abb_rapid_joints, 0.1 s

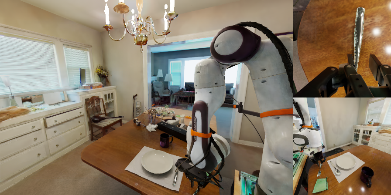R joints -6 18 3 -171 15 187 79, 261 -38 40, -7 0 -100, 99 -14 -7, 30. Camera 147 516 627, 60 -77 -21, -79 -61 -1
MoveAbsJ [-6.4,17.9,3.4,-171.1,15.4,186.7,78.6], vmax, fine, tool0;
g_MoveTo 29.5;

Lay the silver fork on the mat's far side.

MoveAbsJ [-10.8,17.6,6.9,-172.4,14.1,188.4,79.3], vmax, fine, tool0;
g_MoveTo 30.0;
